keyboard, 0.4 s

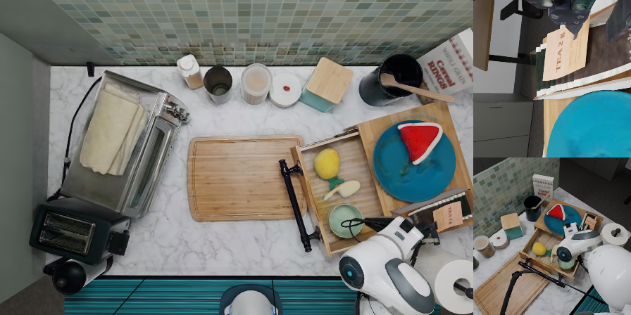R 538 855 -160, 80 57 18, -56 82 -12, 26. Camera 1071, -1 100 4, 100 1 0

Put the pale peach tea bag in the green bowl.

> d13 f4 s2 e4
